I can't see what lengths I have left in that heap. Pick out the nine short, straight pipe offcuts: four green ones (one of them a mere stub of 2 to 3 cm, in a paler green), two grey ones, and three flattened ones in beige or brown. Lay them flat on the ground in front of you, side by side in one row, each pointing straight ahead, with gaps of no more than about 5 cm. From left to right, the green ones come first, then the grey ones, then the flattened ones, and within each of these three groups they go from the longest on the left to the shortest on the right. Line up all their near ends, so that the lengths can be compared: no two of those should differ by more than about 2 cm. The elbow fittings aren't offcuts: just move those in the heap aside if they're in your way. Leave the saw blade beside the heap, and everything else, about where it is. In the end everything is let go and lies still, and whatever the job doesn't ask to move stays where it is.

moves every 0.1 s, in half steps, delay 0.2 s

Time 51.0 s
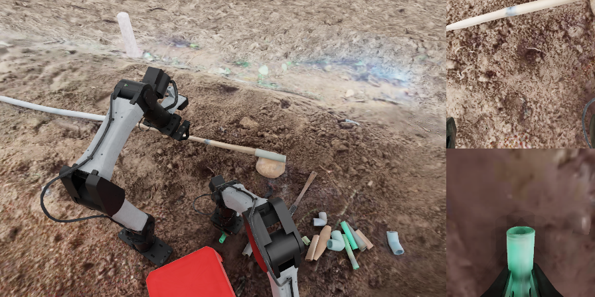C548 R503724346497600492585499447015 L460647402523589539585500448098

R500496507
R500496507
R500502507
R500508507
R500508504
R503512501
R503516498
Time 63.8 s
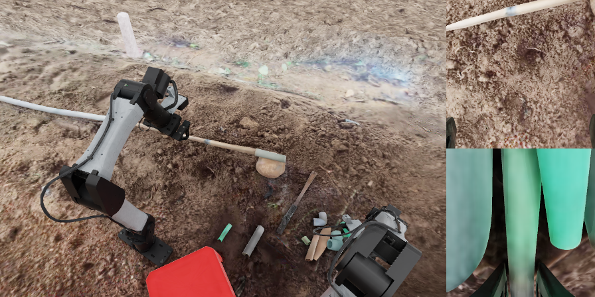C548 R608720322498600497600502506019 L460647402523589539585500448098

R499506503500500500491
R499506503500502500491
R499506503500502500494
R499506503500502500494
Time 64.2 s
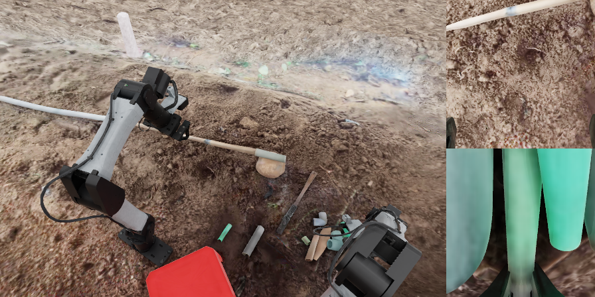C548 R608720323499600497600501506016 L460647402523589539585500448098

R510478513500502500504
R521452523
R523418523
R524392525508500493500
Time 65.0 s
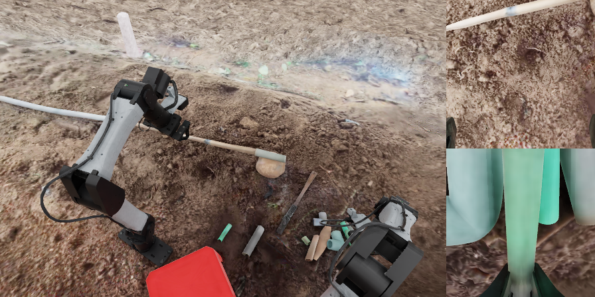C548 R607707322493599492600508504016 L460647402523589539585500448098

R420448534508512490500
R437468515502512496500
R434478511502514496500
R429482514502516496500
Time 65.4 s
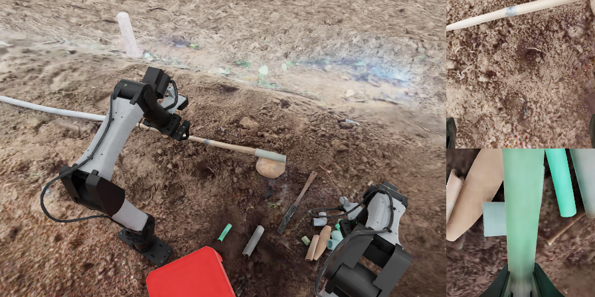C548 R596699327497600495600503502016 L460647402523589539585500448098

R411482518502516496500
R439478518504514495500
R440478520507516496500
R432480522507518496500
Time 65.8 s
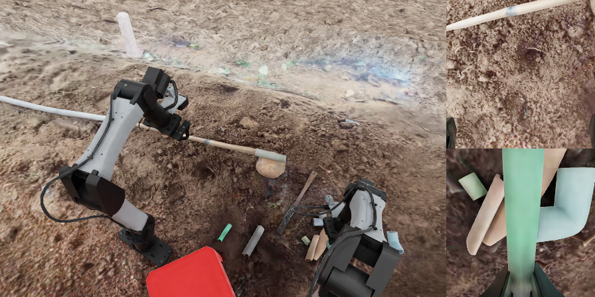C548 R586700329497600492600503498016 L460647402523589539585500448098

R413480526505516497500
R438478521505514497500
R438480521505518497500
R429480521506520499500
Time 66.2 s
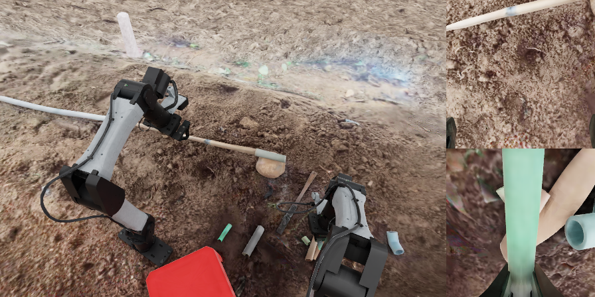C548 R576701332497600491600502494016 L460647402523589539585500448098

R409482524506518499500
R433480517506516499500
R434480518507518500500
R427480522507520500500
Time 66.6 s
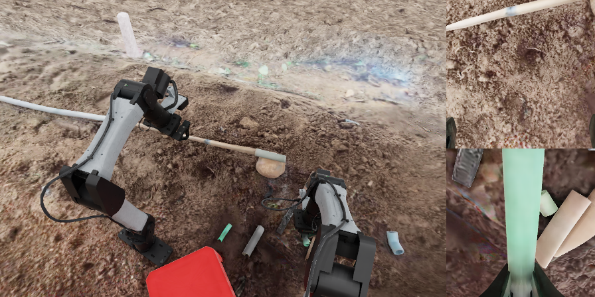C548 R565701335498599490599501488016 L460647402523589539585500448098

R409482527505520501500
R432482522505516501500
R434482526505518501500
R427484530504520502500
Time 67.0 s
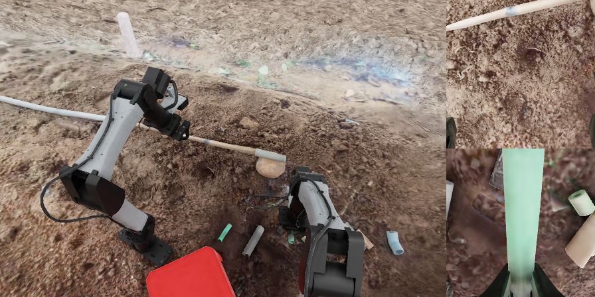C548 R554701337499599490599500483016 L460647402523589539585500448098

R409484535504520502500
R432482531505516501500
R431482529505518501500
R425482531504518502500
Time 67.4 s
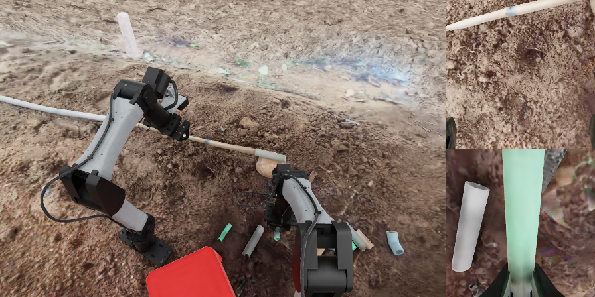C548 R542702340498599489597499476016 L460647402523589539585500448098

R408484534504518502500
R431482525504516502500
R431480525504518502500
R424480529504518502500
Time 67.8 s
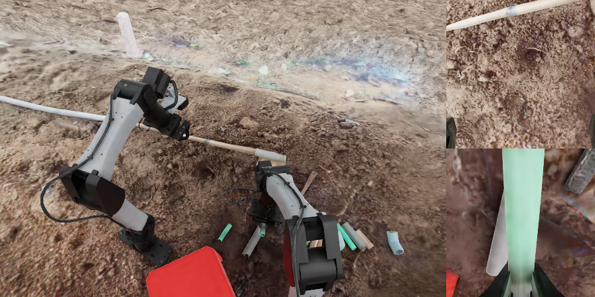C548 R531703344498599489596499471016 L460647402523589539585500448098

R406484533502518503500
R429484521502516503500
R429484521502516503500
R422480526504518502500
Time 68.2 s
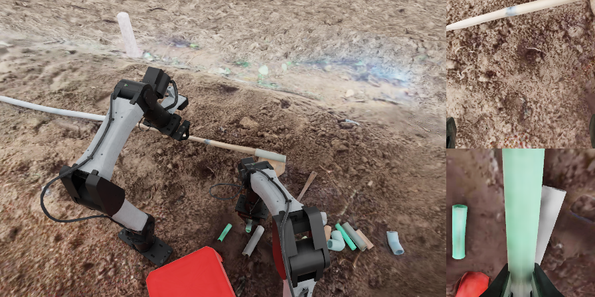C548 R522703347498599489594498466016 L460647402523589539585500448098

R405482531504516502500
R428484520502514503500
R430484519502514503500
R423484523502516503500
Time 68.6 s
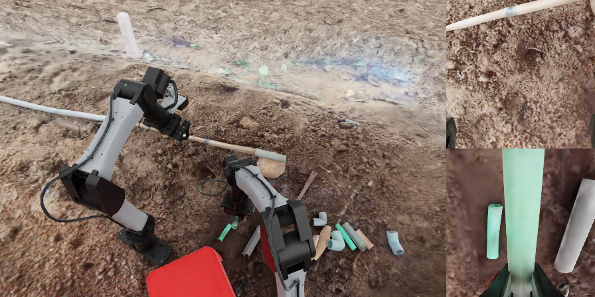C548 R511704350497599488592498461016 L460647402523589539585500448098

R405484529502516503500
R400492524502516503500
R400498524502516503500
R415498518502514503500
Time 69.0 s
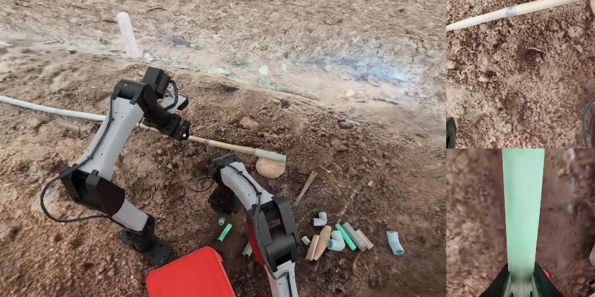C548 R498705355496599488589498455016 L460647402523589539585500448098

R423510516502514503500
R433516512500514504500
R446512511502512503500
R459516506502508503500
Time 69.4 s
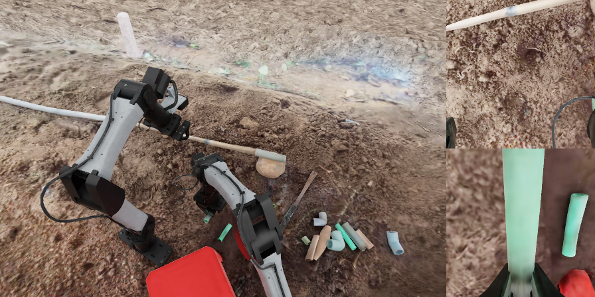C548 R488709357496599487587497451016 L460647402523589539585500448098

R470514504502506503500
R475516505505504504500
R478512499
R485514490
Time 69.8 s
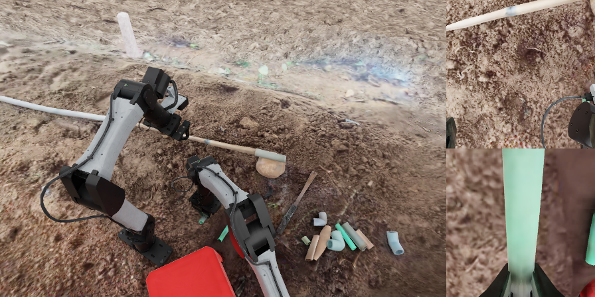C548 R484714359495599488585498447016 L460647402523589539585500448098

R486514488
R487514489
R487514489
R487510489
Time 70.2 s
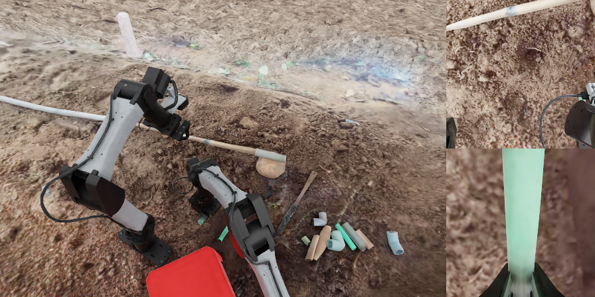C548 R484717360494599489584499446016 L460647402523589539585500448098

R486512488
R487512489
R486510488
R487504489
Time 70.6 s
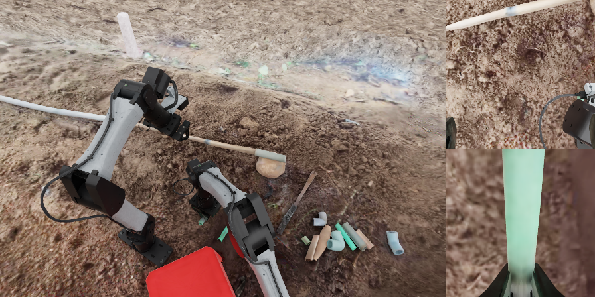C548 R483719360494599489584499446016 L460647402523589539585500448098

R487500489
R487498489
R487498489
R485496490
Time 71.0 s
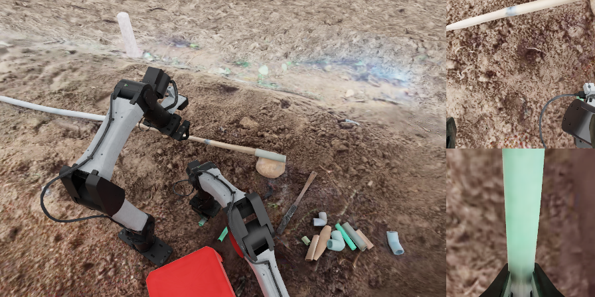C548 R484720359494599489584499446016 L460647402523589539585500448098

R485496490
R485496490
R486496492
R486496492
R485496490
R485496490
R485496490
R485496490
R485496490
R489496493
R492496495
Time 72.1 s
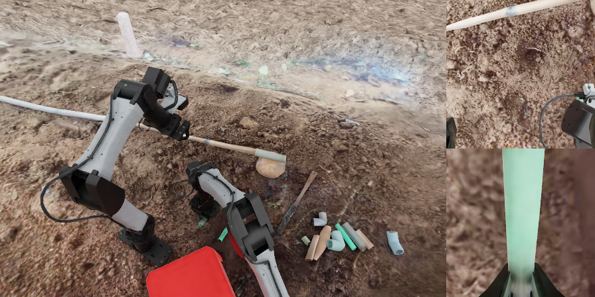C548 R483720359494599488584498446016 L460647402523589539585500448098

R497496499
hold
hold
hold
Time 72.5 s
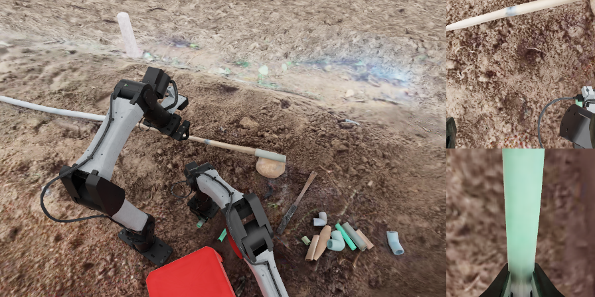C548 R482720358494599488584499446016 L460647402523589539585500448098

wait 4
R497502499
R496506498
R495510496
R497514495
R500518496
R501516497
R502516496
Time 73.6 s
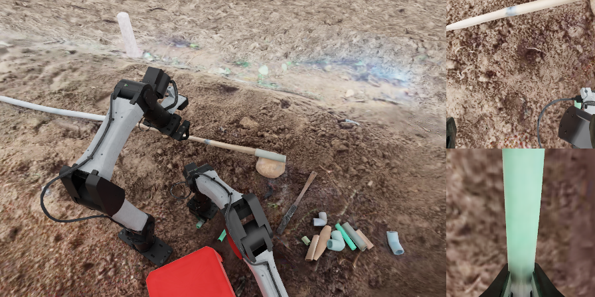C548 R481722358494599489584499446016 L460647402523589539585500448098

R502520499
R502520496
R502522496
R504526495
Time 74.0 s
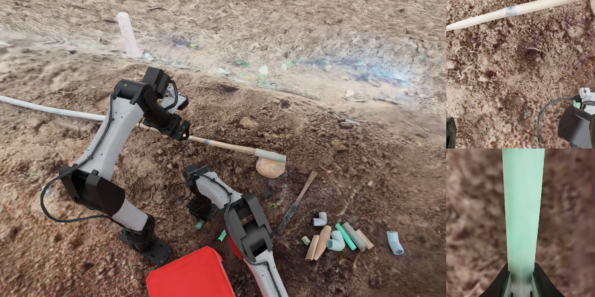C548 R481723358493599489584500446016 L460647402523589539585500448098

R502524496
R504526495
R502526496
R502526496
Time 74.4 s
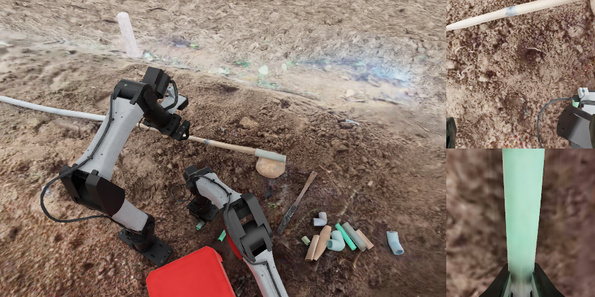C548 R481725358494599489584500446016 L460647402523589539585500448098

R500500500500500500500
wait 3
R500502500500500500514
R498502501500500500511
R500502500500500500506
hold
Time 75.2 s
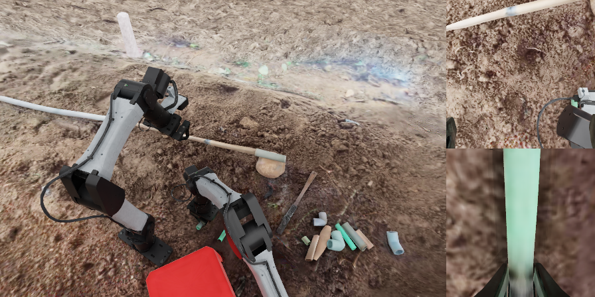C548 R481725358493599489584500446027 L460647402523589539585500448098

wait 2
R491470512
R484440524
R489408528505496501500
R499396522511492503500
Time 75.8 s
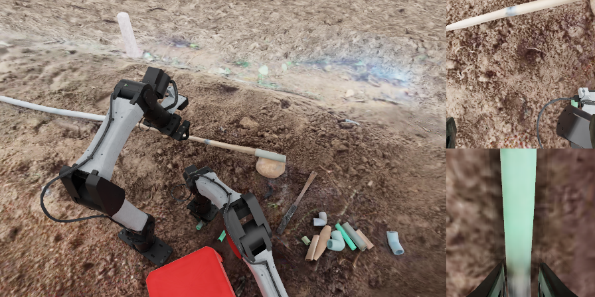C548 R481723358495599487584498446027 L460647402523589539585500448098

R531414505512488500500
R554424500516484500500
R575422497518482499500
R592430501520482498500
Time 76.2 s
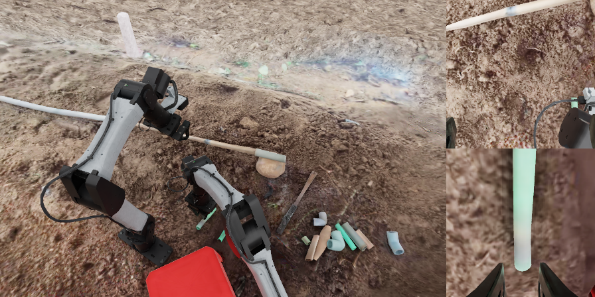C548 R482712357496599486586497450027 L460647402523589539585500448098

R603446501519482496500
R606458497516480492500
R576466499515482494500
R574466500515482494500
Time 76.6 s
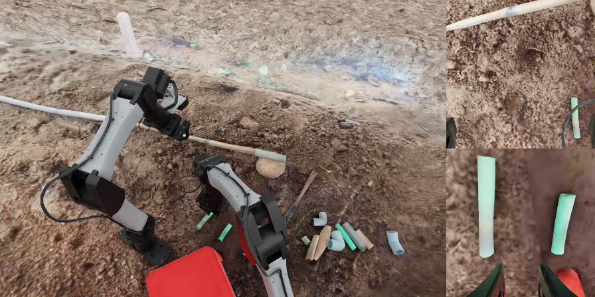C548 R493706355496600491589499455027 L460647402523589539585500448098

R583466499516480492500
R600464496516478492500
R576464503515484494500
R575464502515482494500
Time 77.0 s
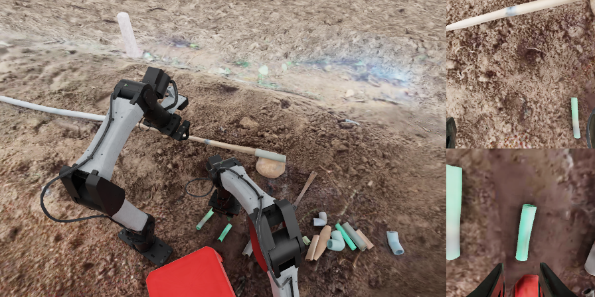C548 R504704353499600494593499462027 L460647402523589539585500448098

R582466500516478492500
R599464494517476490500
R577464500516482492500
R576464499515480491500
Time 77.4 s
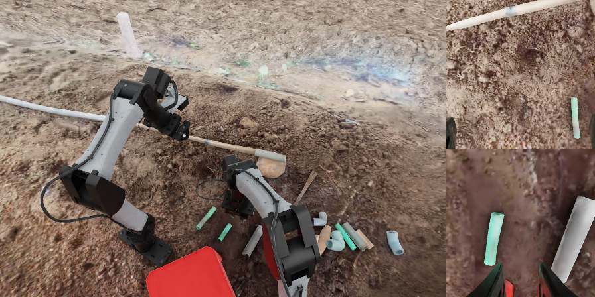C548 R515702352501600499595499469027 L460647402523589539585500448098

R582468497514478492500
R600466492514476489500
R578468498514480492500
R574468495514478489500
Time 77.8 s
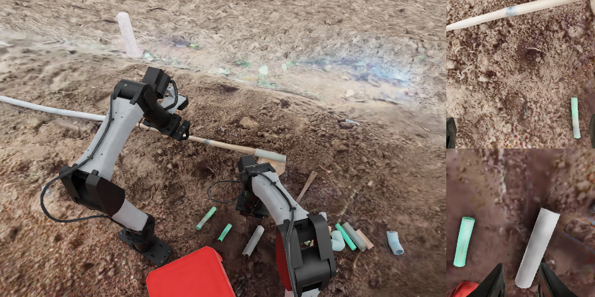C548 R526699351503600504597499477027 L460647402523589539585500448098

R580472494514476489500
R598468488514476489500
R575470493513482490500
R572470492513478490500
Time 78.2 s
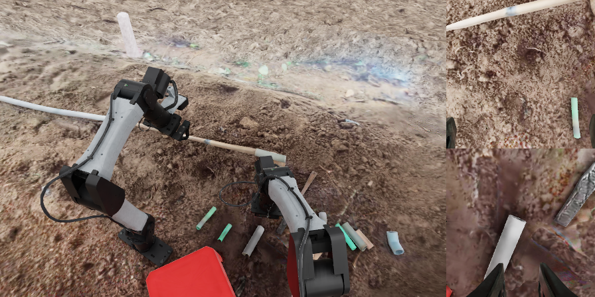C548 R540696350504599511599497486027 L460647402523589539585500448098

R578472491513476490500
R595470487513476490500
R569472491511480491500
R564472490511478491500
